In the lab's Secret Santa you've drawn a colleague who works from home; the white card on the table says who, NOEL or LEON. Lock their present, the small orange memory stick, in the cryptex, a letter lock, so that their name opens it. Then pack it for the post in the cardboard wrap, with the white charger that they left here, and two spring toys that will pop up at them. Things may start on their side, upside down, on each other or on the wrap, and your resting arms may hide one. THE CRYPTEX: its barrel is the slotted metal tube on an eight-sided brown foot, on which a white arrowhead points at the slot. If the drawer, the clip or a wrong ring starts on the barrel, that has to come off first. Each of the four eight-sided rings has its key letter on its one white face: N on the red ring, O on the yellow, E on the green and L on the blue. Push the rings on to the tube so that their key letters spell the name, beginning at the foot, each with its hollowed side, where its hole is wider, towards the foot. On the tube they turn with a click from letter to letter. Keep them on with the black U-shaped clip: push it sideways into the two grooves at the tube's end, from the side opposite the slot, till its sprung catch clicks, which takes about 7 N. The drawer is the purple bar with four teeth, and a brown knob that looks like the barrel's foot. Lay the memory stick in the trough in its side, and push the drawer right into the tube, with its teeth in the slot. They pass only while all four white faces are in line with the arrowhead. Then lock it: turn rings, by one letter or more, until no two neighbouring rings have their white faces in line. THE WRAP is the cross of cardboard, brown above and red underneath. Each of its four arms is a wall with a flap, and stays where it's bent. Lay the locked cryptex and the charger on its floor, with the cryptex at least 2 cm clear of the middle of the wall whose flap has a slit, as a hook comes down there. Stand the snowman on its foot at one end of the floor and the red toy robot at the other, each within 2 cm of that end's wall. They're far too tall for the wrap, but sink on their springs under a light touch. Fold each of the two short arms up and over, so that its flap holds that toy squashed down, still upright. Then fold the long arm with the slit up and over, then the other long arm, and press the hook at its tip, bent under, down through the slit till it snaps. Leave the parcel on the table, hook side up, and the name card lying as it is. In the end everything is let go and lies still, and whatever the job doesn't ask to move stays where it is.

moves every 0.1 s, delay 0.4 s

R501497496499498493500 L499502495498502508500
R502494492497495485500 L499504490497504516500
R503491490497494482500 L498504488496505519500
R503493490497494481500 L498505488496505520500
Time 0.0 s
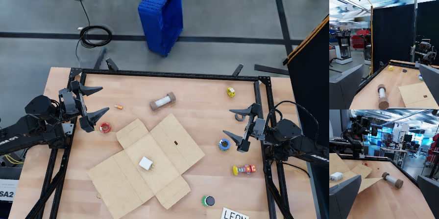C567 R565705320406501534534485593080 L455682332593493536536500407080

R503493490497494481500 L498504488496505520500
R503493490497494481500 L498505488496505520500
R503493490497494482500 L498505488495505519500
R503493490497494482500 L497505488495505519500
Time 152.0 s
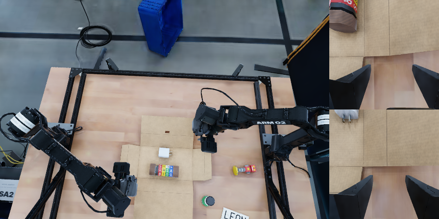C567 R544739316464593501506501600046 L474739258536593498494500400059

R526496487501492492500 L531478498499504492500
R517497492501495495500 L519486499499503495500
R516497492501495496500 L520487499499503495500
R522496489501493494500 L527485498500504494500
R527496487501491492500 L533481498499504492500
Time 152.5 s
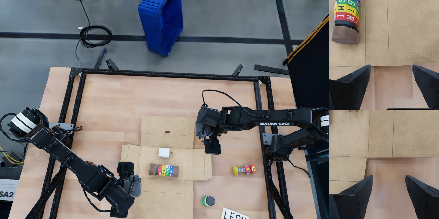C567 R550738312470595499498500600046 L481734257542591495491499400059

R527495487501491492500 L535487498499504492500
R526495487501492492500 L536492498499504492500
R526495487501492492500 L537494497499504492500
R516498493503480495500 L537495497499504492500
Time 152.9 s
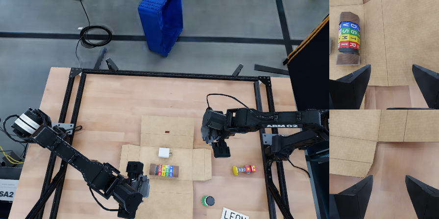C567 R558736308478598498489500599046 L491728256549587492486499401059

R506500498505468499500 L538497497499504493500
R500500500506462502500 L537498497499505493500
R500500500504476501500 L523499499499503495500
R500499500504476501500 L523499498499503495500
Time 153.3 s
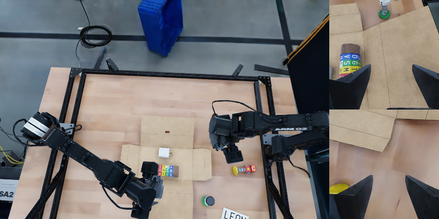C567 R567734303488599497474500596046 L506726255558581487481498402059

R500500500505469501500 L530499496499504494500
R500500500507462501500 L537498497499504493500
R500500500504476500500 L524498499500502495500
R500500500504477500500 L524498498499503495500
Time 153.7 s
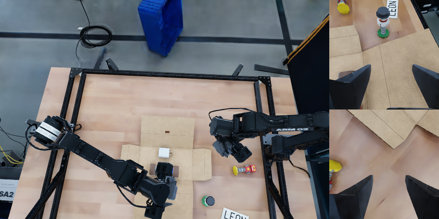C567 R567734304487599497438494578046 L518726253563576483476498403059

R500500500505470501500 L530498497499504494500
R500500500507462502500 L537497498499504492500
R501500500504476501500 L523498498500503495500
R501500501504476500500 L523498498499503495500
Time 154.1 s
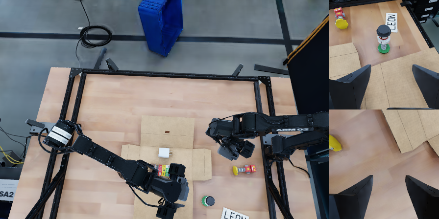C567 R567734303488599497412490547046 L529726252568571479472499404059

R500500501505469500500 L530498497499504494500
R500500499506461501500 L538496497499504492500
R500500500504476501500 L524497499499502495500
R500500500505469501500 L508499500
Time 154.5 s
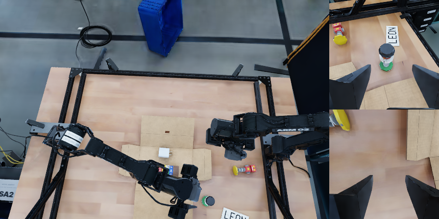C567 R567734304487599498401487507046 L541725251572565475467499406059

R500500500508454501500
R505500495510458500500
R510500490510474500500
R512500488510484500500
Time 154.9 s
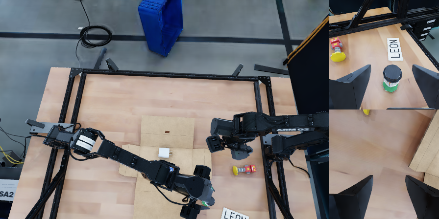C567 R567734304487599498408487464046 L551725250575559471464501407059

R513501488511483500500
R513500488511483500500
R512500488510483500500
R512500488510483499500
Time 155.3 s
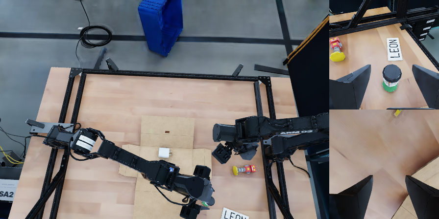C567 R570734300487599504435494424046 L551725250575559471464501407059

R512500488510483499500
R512500488511484500500
R513501488511483500500
R513501488510483500500
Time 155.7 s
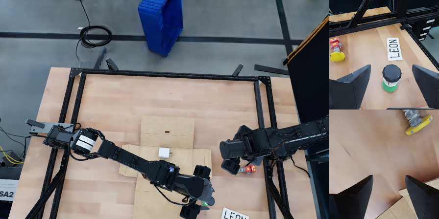C567 R574734295485598515456507410046 L551725250575559471464501407059

R512500488510484500500
R512500488510484500500
R512500488511483500500
R512501489511483500500
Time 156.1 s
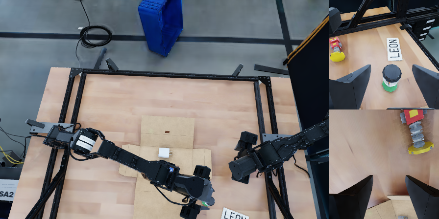C567 R579734291481595525479521405046 L551725250575559471464501407059

R511502490511484500500
R512505491506490500500
R512507492503496499500
R511507493
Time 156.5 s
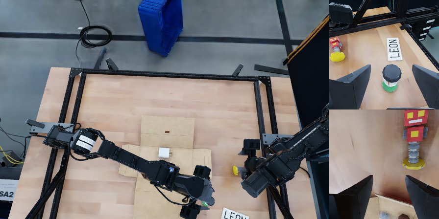C567 R583734286474591533502535406046 L551725250575559471464500407059

R508506495501499500500
R507505496
R506504497
R505503498
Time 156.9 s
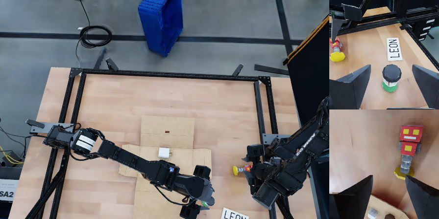C567 R587736282471589536510540409046 L551725250575559471464500407059

R504503498
R503503498
R504503497501499500500
R504503498
